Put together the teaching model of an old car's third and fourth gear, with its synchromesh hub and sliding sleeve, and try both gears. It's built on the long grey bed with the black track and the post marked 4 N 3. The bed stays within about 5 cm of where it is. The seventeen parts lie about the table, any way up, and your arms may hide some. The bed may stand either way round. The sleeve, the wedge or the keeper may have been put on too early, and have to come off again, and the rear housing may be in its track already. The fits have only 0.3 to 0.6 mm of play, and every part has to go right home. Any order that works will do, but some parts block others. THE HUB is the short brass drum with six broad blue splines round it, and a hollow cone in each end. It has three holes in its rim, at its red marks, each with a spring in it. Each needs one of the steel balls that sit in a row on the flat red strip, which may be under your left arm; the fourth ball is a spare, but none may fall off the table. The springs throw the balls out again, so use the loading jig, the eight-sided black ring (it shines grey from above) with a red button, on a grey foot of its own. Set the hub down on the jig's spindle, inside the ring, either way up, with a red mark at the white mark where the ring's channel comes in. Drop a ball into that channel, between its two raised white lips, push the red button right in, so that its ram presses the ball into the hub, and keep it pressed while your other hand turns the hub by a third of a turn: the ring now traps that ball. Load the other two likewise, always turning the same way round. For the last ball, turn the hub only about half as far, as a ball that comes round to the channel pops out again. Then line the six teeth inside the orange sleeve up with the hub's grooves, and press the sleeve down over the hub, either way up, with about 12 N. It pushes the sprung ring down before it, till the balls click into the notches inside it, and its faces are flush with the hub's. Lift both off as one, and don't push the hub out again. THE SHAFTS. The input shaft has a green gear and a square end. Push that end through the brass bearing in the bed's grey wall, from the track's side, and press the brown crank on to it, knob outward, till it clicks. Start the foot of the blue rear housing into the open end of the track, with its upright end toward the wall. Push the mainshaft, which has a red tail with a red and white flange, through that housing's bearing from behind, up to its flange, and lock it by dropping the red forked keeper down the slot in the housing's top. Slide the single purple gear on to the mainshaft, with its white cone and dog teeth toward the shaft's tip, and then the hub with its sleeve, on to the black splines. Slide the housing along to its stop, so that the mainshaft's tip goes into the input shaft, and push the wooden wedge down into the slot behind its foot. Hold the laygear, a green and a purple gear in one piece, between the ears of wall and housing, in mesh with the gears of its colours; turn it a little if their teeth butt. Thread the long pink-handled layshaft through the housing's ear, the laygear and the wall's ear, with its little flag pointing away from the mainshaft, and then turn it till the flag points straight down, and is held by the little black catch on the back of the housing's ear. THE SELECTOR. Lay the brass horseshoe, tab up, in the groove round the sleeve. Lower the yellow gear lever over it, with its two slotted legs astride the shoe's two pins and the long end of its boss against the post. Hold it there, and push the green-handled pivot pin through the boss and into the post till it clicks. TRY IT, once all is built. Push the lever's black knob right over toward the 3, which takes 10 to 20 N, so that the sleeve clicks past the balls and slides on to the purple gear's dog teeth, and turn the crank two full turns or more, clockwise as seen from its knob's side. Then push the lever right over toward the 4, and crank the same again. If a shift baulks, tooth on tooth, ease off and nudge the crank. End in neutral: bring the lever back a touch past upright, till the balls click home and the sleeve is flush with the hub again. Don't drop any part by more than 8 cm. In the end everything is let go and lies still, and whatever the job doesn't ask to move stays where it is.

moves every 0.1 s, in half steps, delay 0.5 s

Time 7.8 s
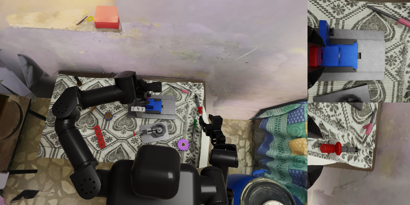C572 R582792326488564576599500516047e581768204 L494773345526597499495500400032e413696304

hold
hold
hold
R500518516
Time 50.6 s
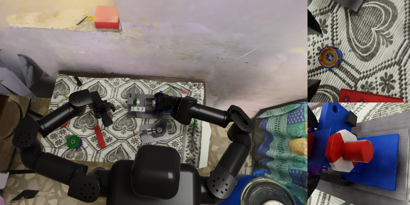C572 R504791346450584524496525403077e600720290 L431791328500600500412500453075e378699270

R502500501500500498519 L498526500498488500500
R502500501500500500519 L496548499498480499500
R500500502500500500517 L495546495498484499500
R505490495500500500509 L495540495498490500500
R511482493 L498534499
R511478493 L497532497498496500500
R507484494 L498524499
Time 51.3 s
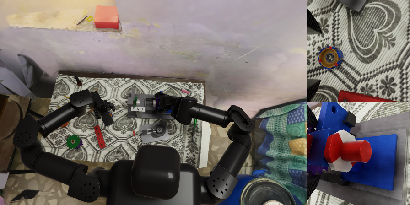C572 R505790346451584524496525403085e601720290 L431795328500600500415500447075e379700271

R505486495 L498516499
R505486495 L498512500
R505488495 L498510500
R505488495 L500508500
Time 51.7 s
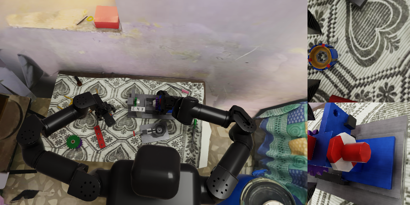C572 R506788346451584525496526403095e602719290 L430802328500600499418500443075e379702272

R507488494 L500508500
R505488497 L500508500
R503492495 L498508499
R501496496 L498504499500500500460
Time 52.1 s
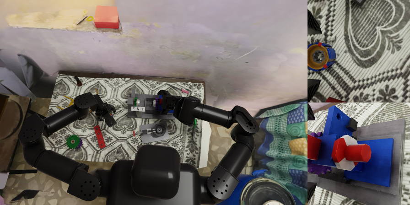C572 R507785345451584525496526403095e603717289 L430804328500600499418500442075e380702273

L498502500500500500460
L500502500500500500460
L500502500500500500460
L500502500500500500460
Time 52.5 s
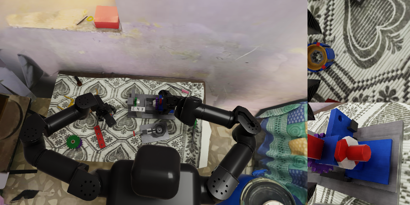C572 R508784345451584525496526403095e604716289 L430805328500600499418500442075e380702273

L500502500500500500460
hold
hold
hold
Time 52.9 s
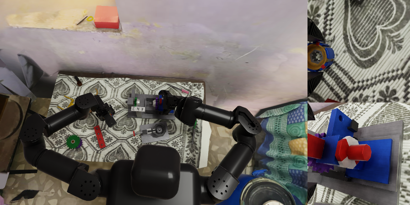C572 R509783344451584524496526403095e605716288 L430806328500600499418500442052e380702273

hold
R518474508 L500480500
R537448516 L502458500
R561464530 L511430501
R574496531 L517416504
R554514518 L529398501
R518508508 L536388497
L549384496
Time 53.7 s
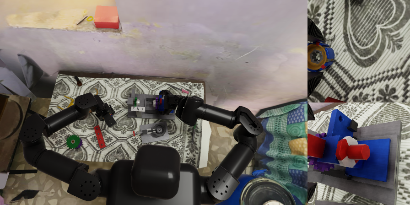C572 R512779345451584523496525403095e607714287 L430803327500600498419498442052e379702272

L554388493504504499490
L567398488504518499490e511484518
L577404485504530499490e518480533
L589420478501544498490
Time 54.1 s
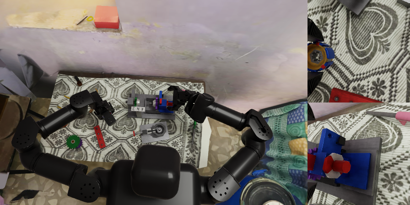C572 R522778349451584524496526403095e612711283 L434785325500600497419498442052e378699269

L593430477502552500490
L597444476502560501490
L597456476502562501490
L597472474502562500490
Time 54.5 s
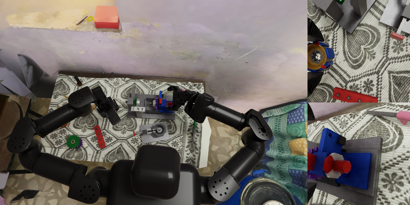C572 R522778349451584524496526403095e612711283 L447765323500600498413499450052e380694272

L599484475501562498490
L600500473500564500490
L602512473500564500490
L602530471500558500490e603520567
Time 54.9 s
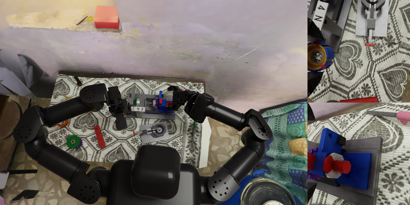C572 R522778349451584524496526403095e612712283 L466754317499600498401499489052e390687284

L600542471500552500490e606536560
L592562471498536499490
L584572473498518499490
L561574479498506500490
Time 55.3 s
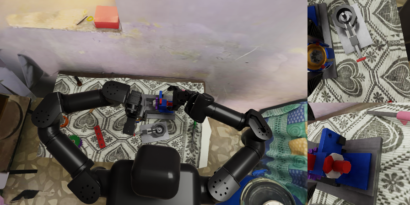C572 R522778349451584524496526403095e612712283 L486754311499600499406499534052e407685298

L543572483
L527564491
L518558491
L509532496e509534502
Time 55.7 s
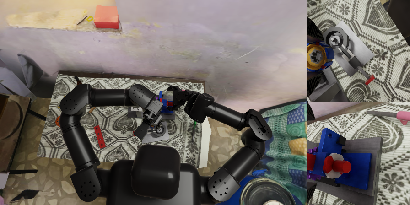C572 R522778349451584524496526403095e612712283 L505766306499600499418500557052e425691308

L503510497e502520501
L502496501
L500496502
L500496502
